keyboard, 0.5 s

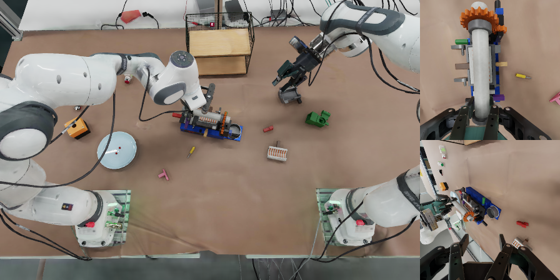R 267 822 516, -63 68 -38, 73 69 2, 60. L -98 910 452, -1 100 1, -25 0 -97, 28. Camera 1055, -2 94 33, 100 2 0

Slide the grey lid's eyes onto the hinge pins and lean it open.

R> d1 f1 x1 L> d1 s1 x28
